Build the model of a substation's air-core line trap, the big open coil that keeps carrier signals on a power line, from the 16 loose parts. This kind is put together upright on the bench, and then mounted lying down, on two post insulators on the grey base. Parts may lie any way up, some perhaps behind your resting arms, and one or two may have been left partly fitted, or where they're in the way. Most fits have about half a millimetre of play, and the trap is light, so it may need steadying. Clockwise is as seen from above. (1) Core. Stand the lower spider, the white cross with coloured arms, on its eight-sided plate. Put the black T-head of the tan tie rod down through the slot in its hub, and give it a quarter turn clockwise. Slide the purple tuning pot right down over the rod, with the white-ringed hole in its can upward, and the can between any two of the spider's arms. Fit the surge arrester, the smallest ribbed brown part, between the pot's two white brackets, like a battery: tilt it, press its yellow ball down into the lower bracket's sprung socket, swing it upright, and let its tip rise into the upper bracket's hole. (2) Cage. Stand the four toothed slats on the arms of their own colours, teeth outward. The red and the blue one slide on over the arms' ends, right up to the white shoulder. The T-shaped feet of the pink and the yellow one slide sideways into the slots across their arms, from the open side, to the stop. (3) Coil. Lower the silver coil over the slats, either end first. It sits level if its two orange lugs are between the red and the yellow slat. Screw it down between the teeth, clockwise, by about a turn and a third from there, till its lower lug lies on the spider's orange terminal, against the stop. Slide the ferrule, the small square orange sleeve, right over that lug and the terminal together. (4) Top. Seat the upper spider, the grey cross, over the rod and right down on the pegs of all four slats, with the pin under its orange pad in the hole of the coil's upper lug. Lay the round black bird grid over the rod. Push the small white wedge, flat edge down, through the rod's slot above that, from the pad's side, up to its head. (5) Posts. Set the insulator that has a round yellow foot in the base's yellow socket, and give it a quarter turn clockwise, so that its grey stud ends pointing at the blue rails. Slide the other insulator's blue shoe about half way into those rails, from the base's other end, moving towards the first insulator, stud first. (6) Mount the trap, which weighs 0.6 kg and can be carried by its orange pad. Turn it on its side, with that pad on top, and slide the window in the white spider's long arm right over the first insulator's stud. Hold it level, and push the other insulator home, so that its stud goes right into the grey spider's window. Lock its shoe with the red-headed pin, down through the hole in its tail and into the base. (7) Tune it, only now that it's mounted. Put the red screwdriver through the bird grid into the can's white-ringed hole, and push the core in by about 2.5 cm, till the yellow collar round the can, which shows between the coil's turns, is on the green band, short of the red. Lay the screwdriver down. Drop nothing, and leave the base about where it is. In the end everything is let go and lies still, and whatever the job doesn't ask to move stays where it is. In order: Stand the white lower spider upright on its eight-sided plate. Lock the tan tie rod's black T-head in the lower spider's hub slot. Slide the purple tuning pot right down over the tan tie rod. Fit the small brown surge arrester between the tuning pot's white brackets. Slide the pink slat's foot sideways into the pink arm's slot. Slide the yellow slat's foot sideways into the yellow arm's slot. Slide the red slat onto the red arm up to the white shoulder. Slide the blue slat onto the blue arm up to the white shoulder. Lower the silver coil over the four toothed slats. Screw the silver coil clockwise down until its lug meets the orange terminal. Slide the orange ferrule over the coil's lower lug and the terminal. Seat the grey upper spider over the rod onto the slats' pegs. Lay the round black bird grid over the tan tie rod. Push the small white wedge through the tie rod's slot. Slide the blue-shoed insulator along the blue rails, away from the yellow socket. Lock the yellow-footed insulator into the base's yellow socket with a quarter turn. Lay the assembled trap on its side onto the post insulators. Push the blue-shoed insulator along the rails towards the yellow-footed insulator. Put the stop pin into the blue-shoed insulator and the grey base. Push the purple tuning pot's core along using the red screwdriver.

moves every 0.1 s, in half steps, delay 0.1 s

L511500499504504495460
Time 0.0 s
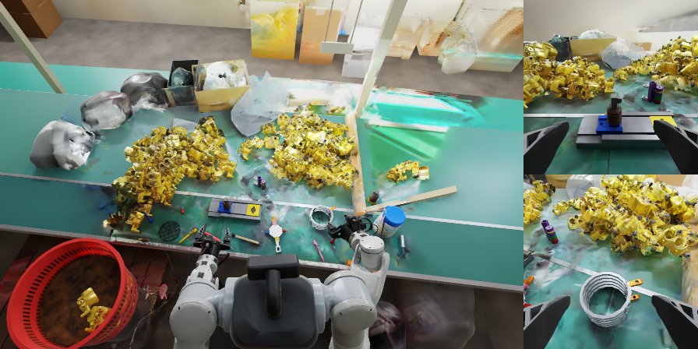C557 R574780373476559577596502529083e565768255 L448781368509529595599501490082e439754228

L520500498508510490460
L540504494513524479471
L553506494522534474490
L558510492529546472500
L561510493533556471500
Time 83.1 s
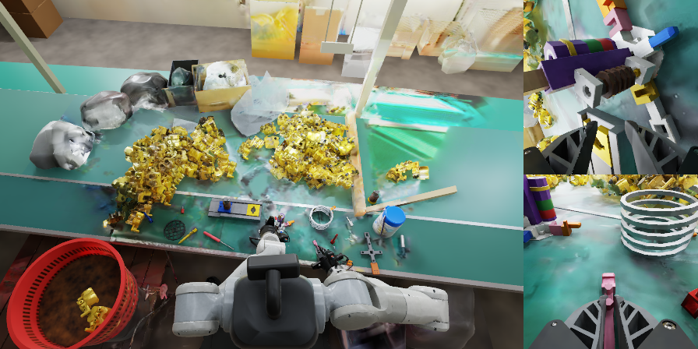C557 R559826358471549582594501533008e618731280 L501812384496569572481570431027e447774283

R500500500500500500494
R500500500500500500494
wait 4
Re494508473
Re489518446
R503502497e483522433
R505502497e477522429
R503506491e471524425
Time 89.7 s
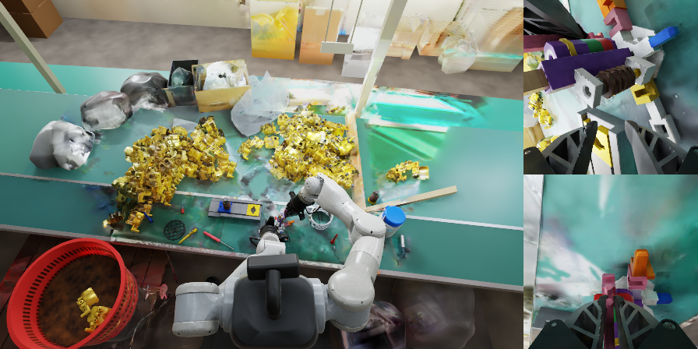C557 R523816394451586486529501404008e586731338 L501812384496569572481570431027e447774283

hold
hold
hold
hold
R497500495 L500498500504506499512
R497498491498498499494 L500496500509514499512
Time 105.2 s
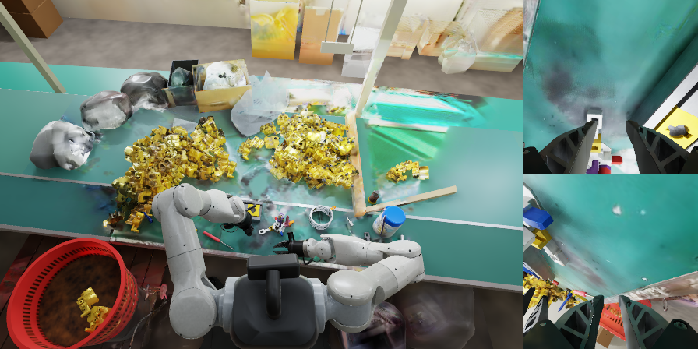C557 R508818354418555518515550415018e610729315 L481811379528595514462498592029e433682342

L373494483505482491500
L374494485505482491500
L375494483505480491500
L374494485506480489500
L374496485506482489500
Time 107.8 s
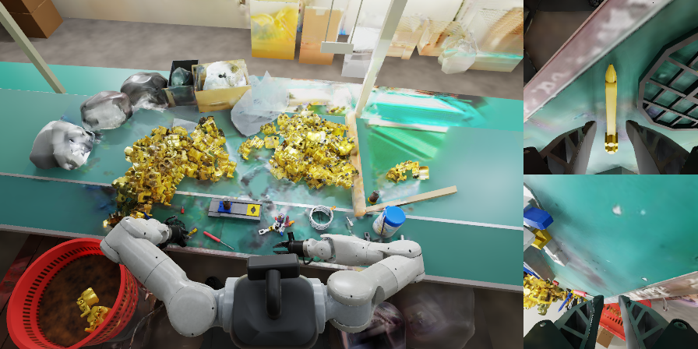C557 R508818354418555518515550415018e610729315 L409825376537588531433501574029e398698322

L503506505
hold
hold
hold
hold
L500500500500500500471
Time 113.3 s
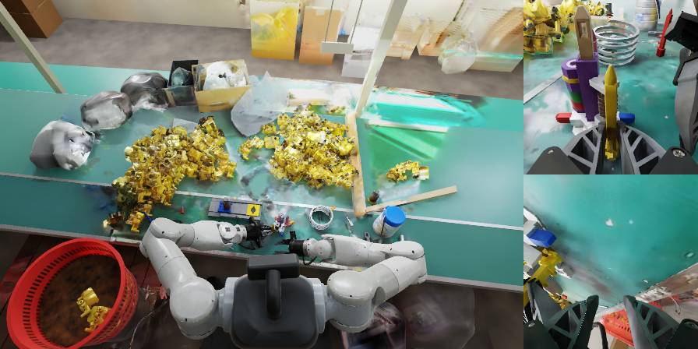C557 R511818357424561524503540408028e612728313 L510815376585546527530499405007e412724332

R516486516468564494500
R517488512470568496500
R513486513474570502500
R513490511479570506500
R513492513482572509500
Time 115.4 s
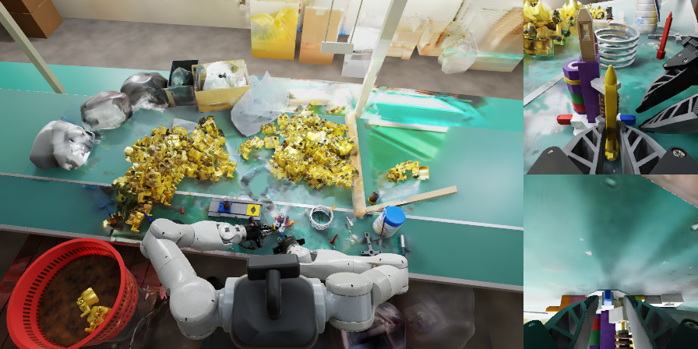C557 R519821372478571567405499470028e603745309 L510815377585545527530499405007e413724332

R496518518
R497512514
R499504508
hold
hold
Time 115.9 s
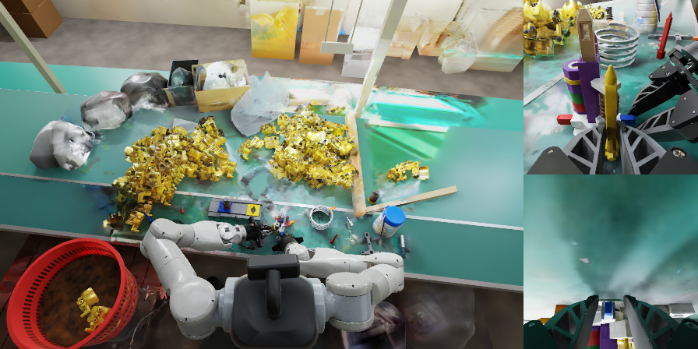C557 R519824375479571567405500470028e601747311 L510815377585545527530499405007e413724332

hold
R499500502500502500473
R500500500500500500473
R500500500500500500486
R500500500500500500494
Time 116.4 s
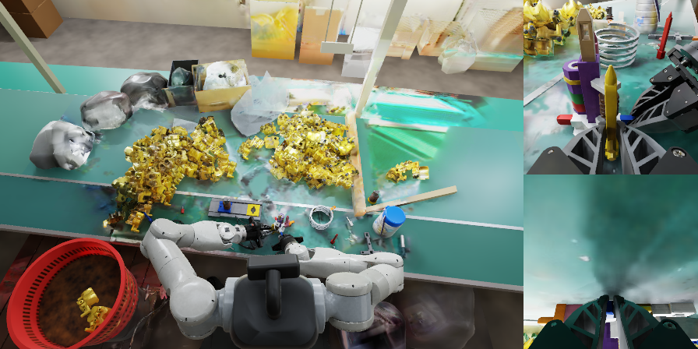C557 R519824375479571567405500470008e601747311 L510815377585545527530499405007e413724332

R500500500500500500493
R500500500500500500493
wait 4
L497500503
R500502500 L496498505501500503494
L497498509
L497498509
L496500507
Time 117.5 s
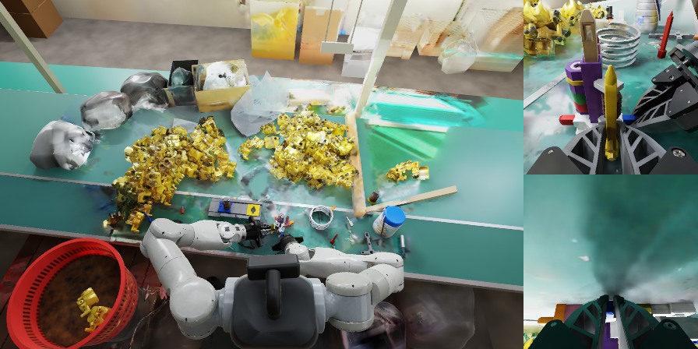C557 R519824375479571567405500470008e601747311 L509815377585546527530500405007e413724332

L498502506
L498502506
L499504504
hold
L500500500
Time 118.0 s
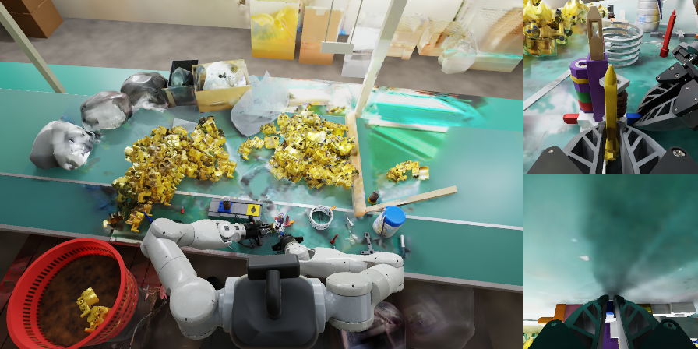C557 R519824375479571567405500470008e601747311 L509816379585546527530501405007e413724333

L500498500
L500496500
L499496502
L499494504
L499498504
L498500506
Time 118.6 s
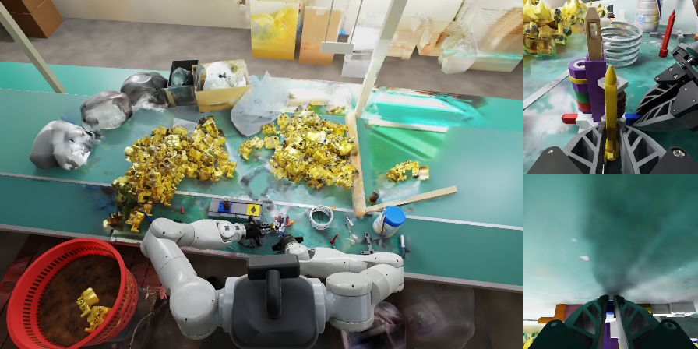C557 R519824375479571567405499470008e601747311 L509816378585546527530500405007e413724333

L497500508
L497500509
L498500506
hold
hold
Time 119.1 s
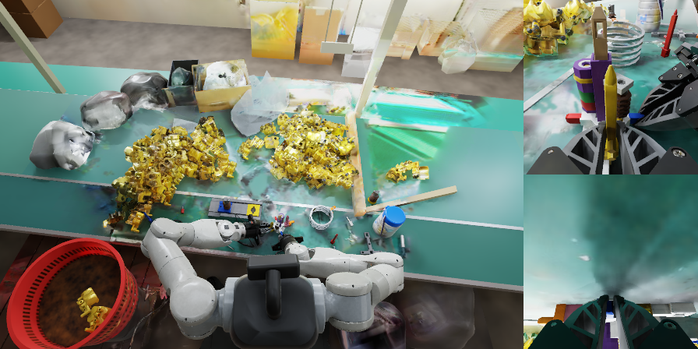C557 R519824375479571567405499470008e601747311 L509816379585546527530500405007e413724333

hold
L499500504
L497500508501502498494
L497498509
L496500511
L498500512502500501494
L499498510
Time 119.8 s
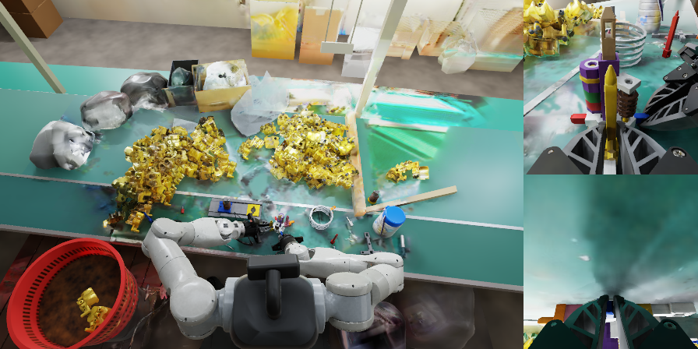C557 R519824375479571567405499470008e601747311 L508816381585545526529500404007e413725333

L498498506
L498498506
L498498506
L498498506
L498498506
L498498506
L499498504
L499498504
L499498504
L499498504
L499498504
L499498504
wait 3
R501500498500500500514 L499500504503500499514
R500500500500500500512 L499500504503500499511
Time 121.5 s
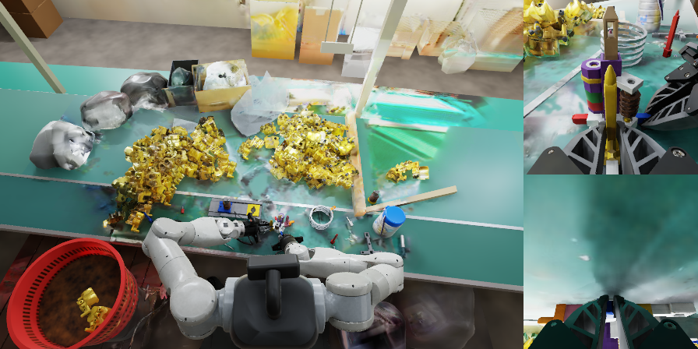C557 R519825375479571567405499470009e601747311 L508815382585545526529501404009e414725333

R499500502502500501509 L501502496498502499507
R499494508 L503506484
R499494504 L504504489
R499496504 L503504492
R499496504 L500504494
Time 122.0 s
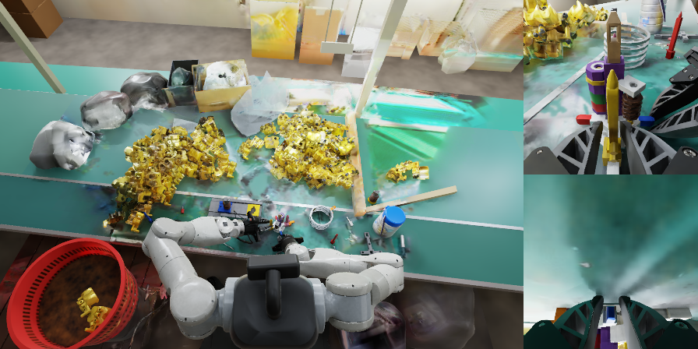C557 R519825375479571567405500470019e601747311 L508815383585545527529502404017e414725333

L502504494
L501502496
hold
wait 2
R502492494 L491494497
R503486491 L481486494
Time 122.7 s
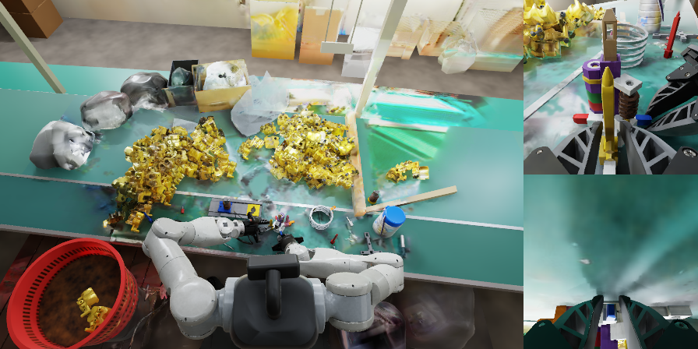C557 R519824375478571568405499470019e601747310 L508815382586545526529501404017e413724333

R506478483 L474478495
R505472479 L476474496
R504478480 L482482498513502504500
R503488486 L490490499525506508500
R503496492 L492490499539510515500
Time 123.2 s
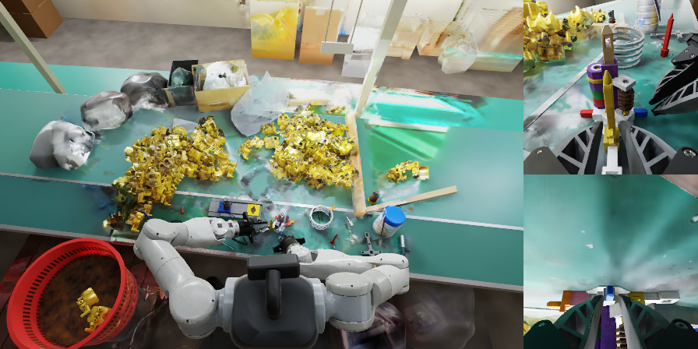C557 R520819372478570568405499470019e604744309 L502812380585545527527508404017e409721331

R502502494 L488488504552512520500
R501504496 L489488502561514525500
R501502496 L489492502564516530500
R501502496 L492492506564516530500
R501502496 L490494509565516532500
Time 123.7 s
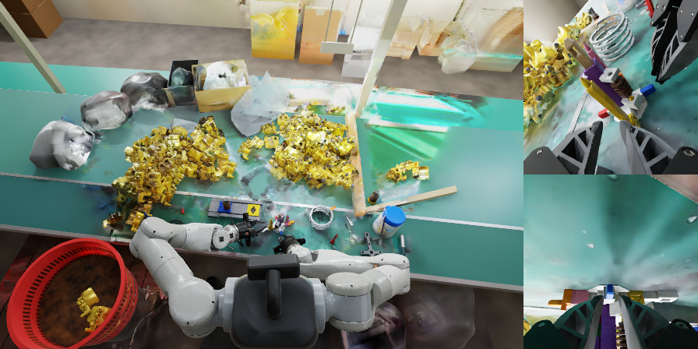C557 R520818371478570568405499470019e605744309 L499810381579546541506560420017e408717331

R501502498 L493496508563516534500
L495494509562516536500
L497496509561516538500
L496498511561516538500
L496498511561516539500
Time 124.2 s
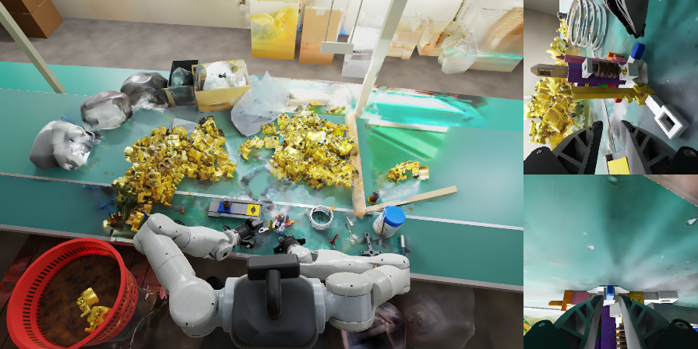C557 R520818371478570568405500470019e605744309 L497810384571543556470590469017e412716334

L494500511557514543500
L496500511550512538500
L496500511544510534500
L494502511535506529500
L497500509526506522500
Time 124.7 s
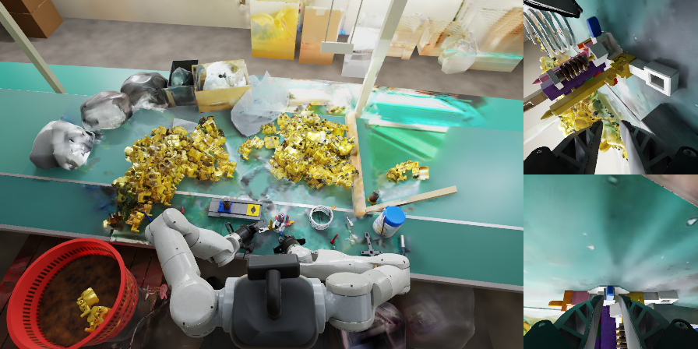C557 R520818371478571568405500470019e605744309 L495811386563537568439578515017e419717339

L497498508518504515500
L497498508511502510500
L501498504505500504500
L501496504
L499496504
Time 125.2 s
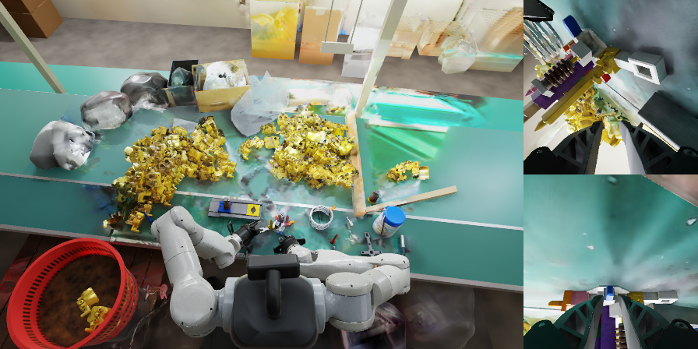C557 R520818371478571568405500470019e604744309 L495811387561536570432569525017e423717341

L499498504
hold
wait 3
Re498484525
Re496468549
Re492458561
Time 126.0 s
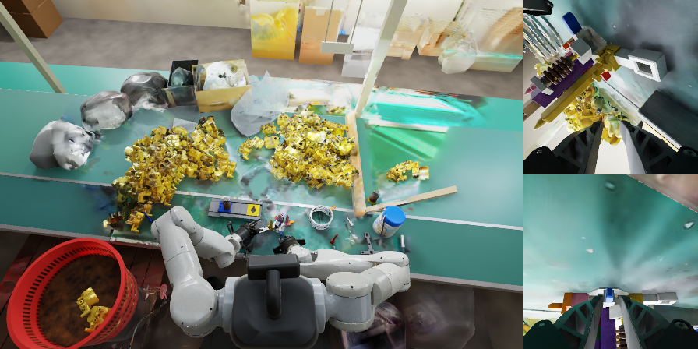C557 R520819371478571567404499470019e604742312 L495811388561535571432569525017e423717341

Re487456563
R505498504e482452566
R510498508e476446570
R513500506e471442573
R517500506e465438573
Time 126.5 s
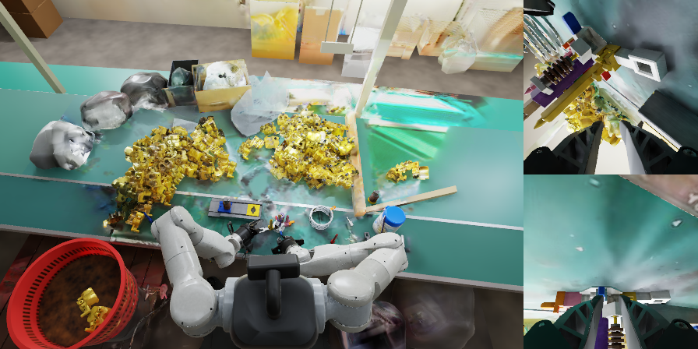C557 R518819370477571567405498469019e600734324 L495811388561535571432569525017e423717341

R519500506e461436571
R521500507e456436568
R520500509e449436565
R520500509e443436563
R518498508e438438559
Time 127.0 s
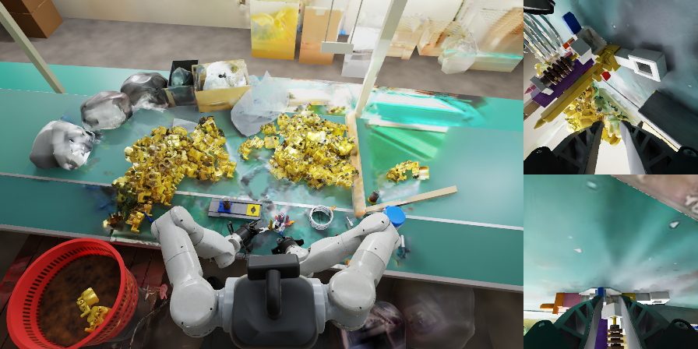C557 R518819370477571567405498469019e592724337 L495811388561535571432569525017e423717341

R518498508e433440554
R516498508e430442550
R516498510e425444547
R516496510e421446541
R515496511e418448536
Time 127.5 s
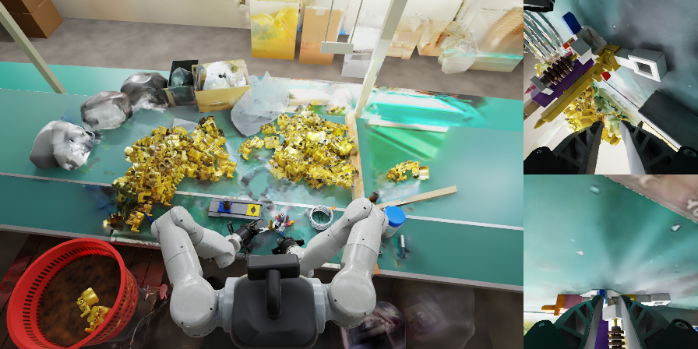C557 R518819370477571566405498469019e580715347 L495811388561535571432569525017e423717341

R513496511e413450532
R511496510e409454526
R511494512e406456521
R511494512e411460514
R509492511
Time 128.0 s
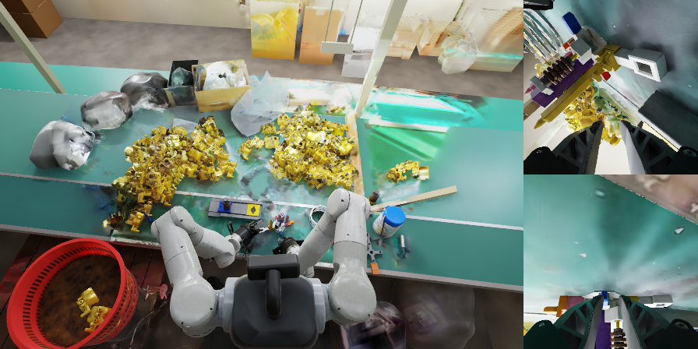C557 R519820369478572566405498470019e565707352 L495811388561535571432569525017e423717341

R507492511
R506496506
R503498503
R503498503
hold
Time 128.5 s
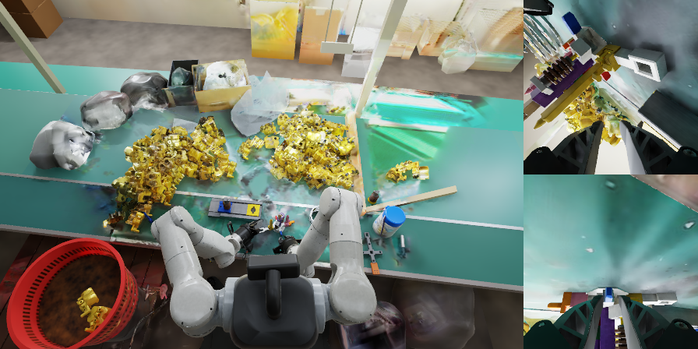C557 R520819371478571567405499470019e559705353 L495811388561535571432569525017e423717341

hold
hold
hold
R504490495498502499500
R506482487
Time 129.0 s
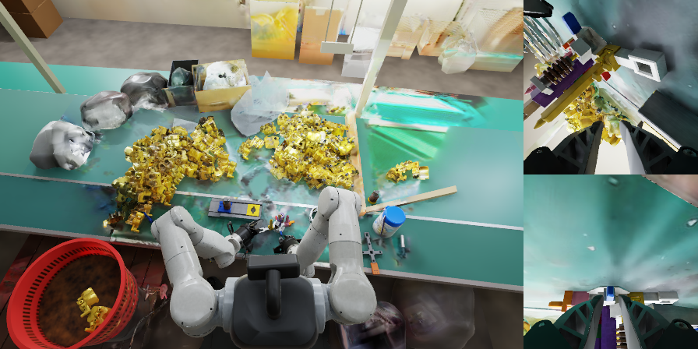C557 R520818371479571567405500470019e560703352 L495811388561535571432569525017e423717341

R532468486487510506500e582470488
R558460484477518511500e639454471
R583448492465536518500
R596444492455544521500
R596438503456552519500
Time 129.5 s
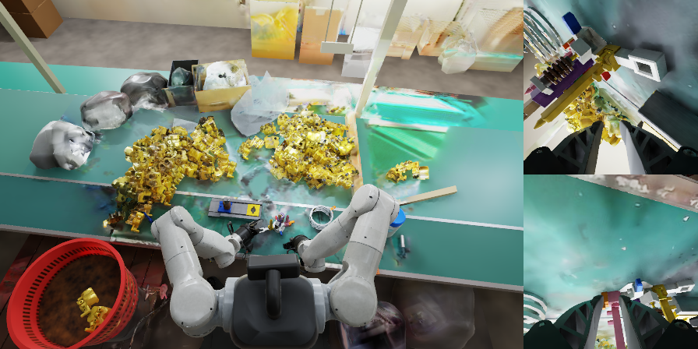C557 R535810366484583553401487490019e584693344 L495811388561535571432569525017e423717341

R596442503457556515500
R590444507460556512500
R596448509459558507500
R597450512464556501500
R600452510467552497500
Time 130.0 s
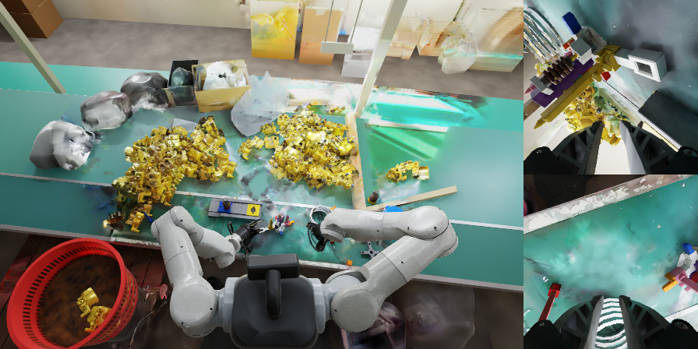C557 R560798364494598519413486546019e609680319 L495811388561535571432569525017e423717341

R586466508474540495500
R577478509483532494500
R552502503489520496500
R533522503496510499500
R515528499
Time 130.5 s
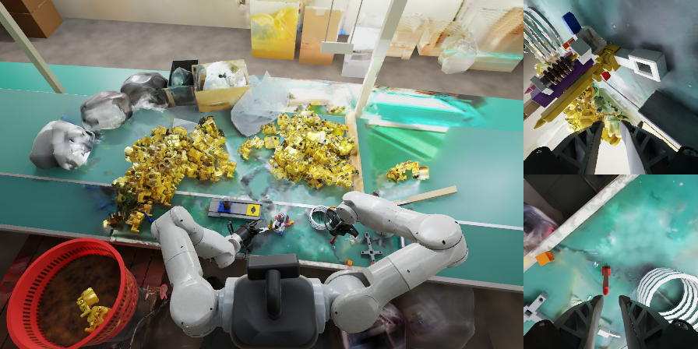C557 R578793365500600501430499571019e612679313 L495811388561535571432569525017e423717341

R507524498
R501512498
hold
hold
hold
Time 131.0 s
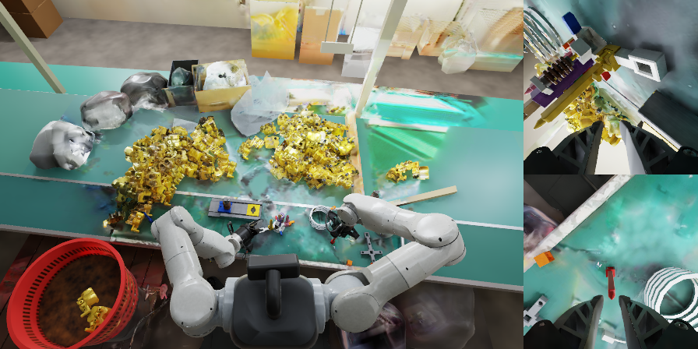C557 R579797364500600501431500572019e612680315 L495811388561535571432569525017e423717341

R497512501500498500510
R497524501497498501510
R499540502498500499505
R497552501
R499546496
R501534496
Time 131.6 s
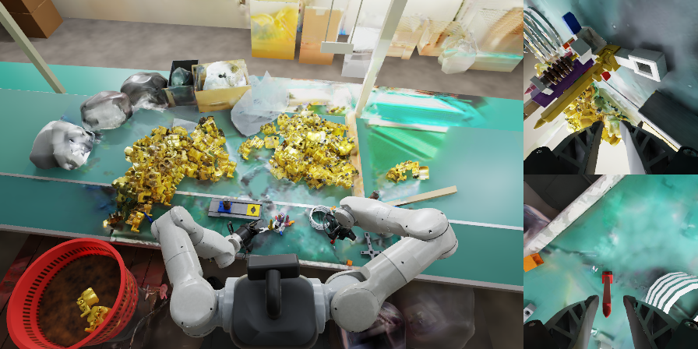C557 R579805365500600500430500571028e610683320 L495811388561535571432569525017e423717341

R502522501
R502516501
R502508501
hold
hold
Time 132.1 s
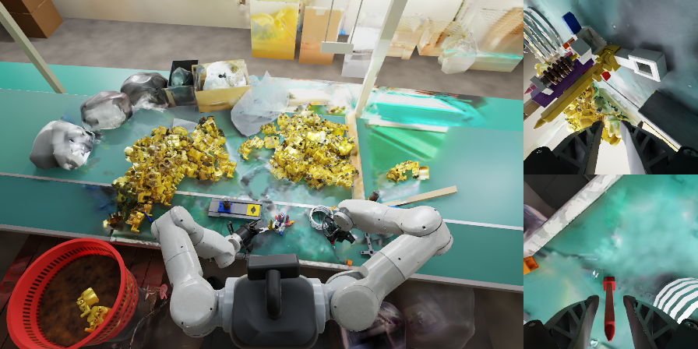C557 R579809364500600500430500572028e609685323 L495811388561535571432569525017e423717341

hold
hold
R500500500499500502473
R500500500499500502473
R500500500500500500486
R500500500500500500494
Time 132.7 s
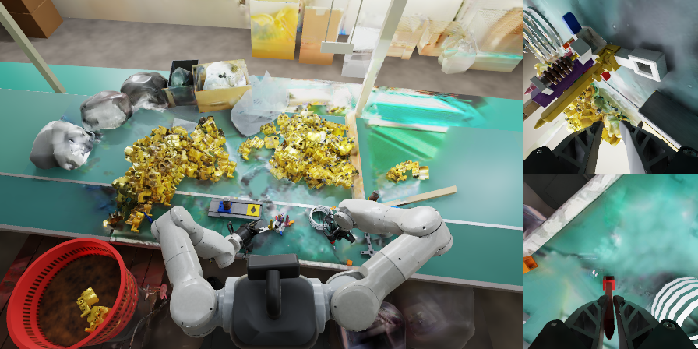C557 R579809365500600500430500572008e609685322 L495811388561535571432569525017e423717341

R498500499500500500494
R498500499500500500494
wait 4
R500486500
R500474500
R499442502500494500494
R497418501500490500494
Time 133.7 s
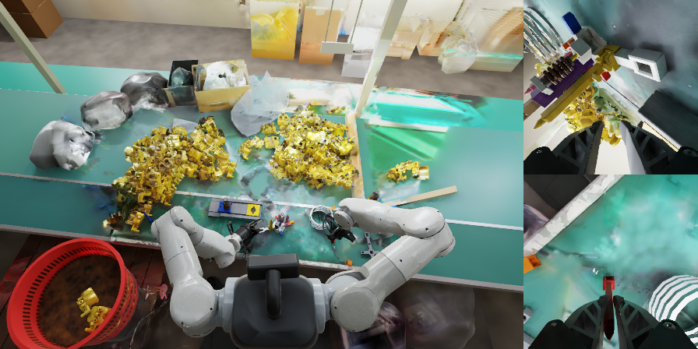C557 R579805364500600499429501571008e609683321 L495811388561535571432569525017e423717341

R490406511502484501494
R482406515501480503494
R450424536502474501494
R418444555502470501494
R396466564502464501494
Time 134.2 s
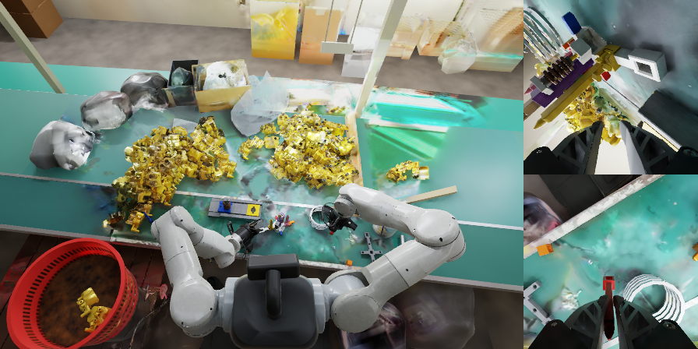C557 R571785369500600499418500557008e607675317 L495811388561535571432569525017e423717341

R390482569500462500494
R386492569500460500494
R385496571502460501494
R386502569500458500494
R387506572500458500494
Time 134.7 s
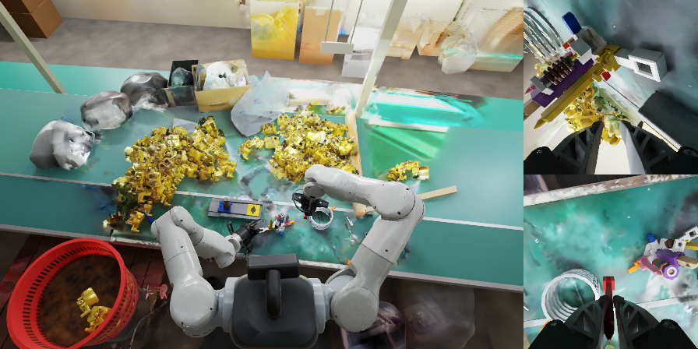C557 R542781386500600499403500524008e585673337 L495811388561535571432569525017e423717341

R387516572502462501494
R387522572502464501494
R404544560500468500494
R421562552500472500494
R458582526500476500494
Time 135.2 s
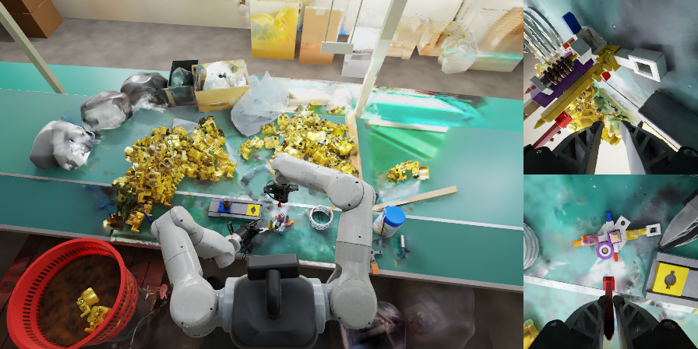C557 R515787402500600500401500489008e561684350 L495811388561535571432569525017e423717341

R482594509499480502494
R501582492498486499494
R503566484498492499494
R504540487
R506526487
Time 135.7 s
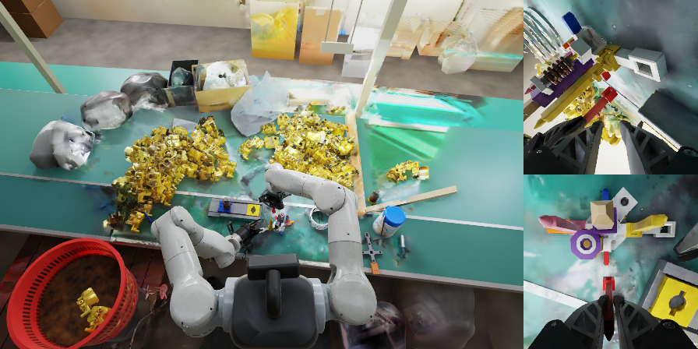C557 R510806403500600499403500475008e554698353 L495811388561535571432569525017e423717341

R506510494
R505504497
R504500501
R503500503
R503500503
R503500503
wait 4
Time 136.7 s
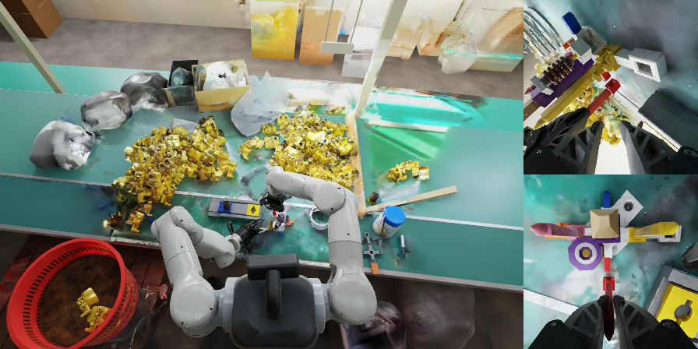C557 R511808402500600499403500475008e555699353 L495811388561535571432569525017e423716341

R504500495 L501488498499500504511
R508500490 L503476499496498507511
R506500494 L507444498489496515506
L511422493484492522500
L541418474480490529500
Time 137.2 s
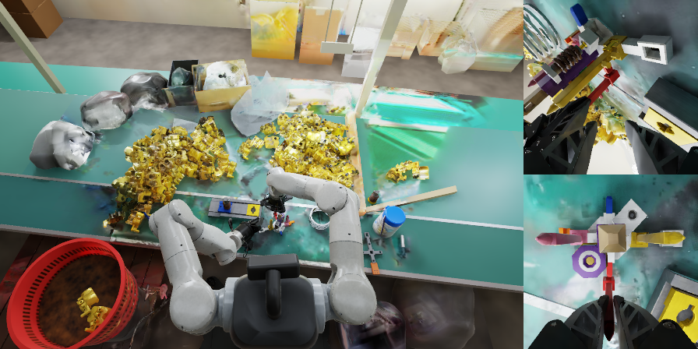C557 R512809400500600499403500475008e556699353 L495803388555545570425564518027e427706343

L563432452473488535500
L591456436471486541500e616408507
L603486427469482549500
L596528435470482545500
L577556459477484543500
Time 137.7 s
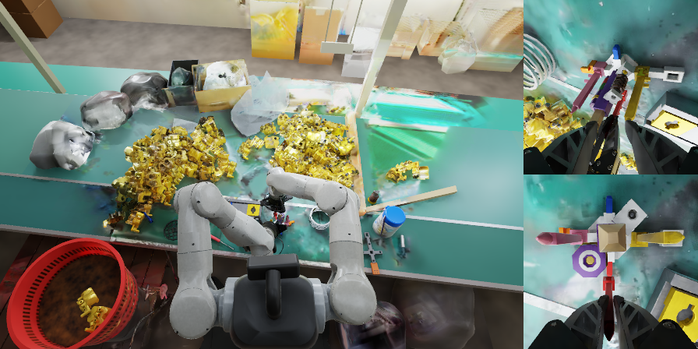C557 R512809400500600499403500475008e556698353 L512795374520578560406531491027e452683345

L540580482482484536500
L521584501486486529500
Re494490500 L500574513490488522500
Re494490500 L502558518494492513500e511568504
L497538516498496506500e488556511
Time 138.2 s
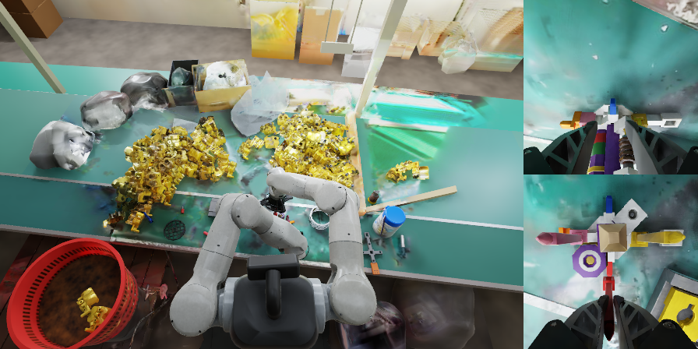C557 R512809401500600499403500475008e555698353 L520814371490587548403502477027e478694343

L497526508
L499510502
hold
hold
hold
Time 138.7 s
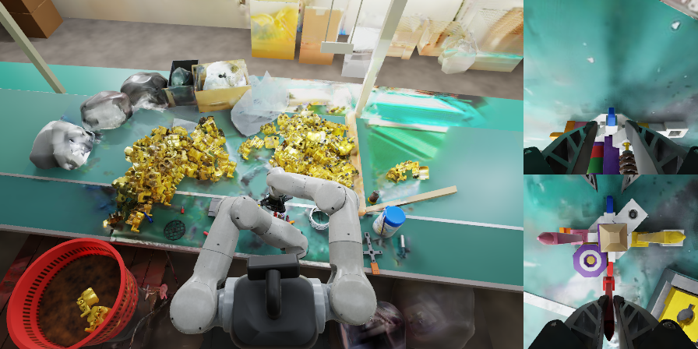C557 R512809400500600499403500475008e555698353 L519818373488587547403500475027e476701344

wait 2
L498510506
L497520509
L496526511
L499528510e486540504
L499522508e482538504
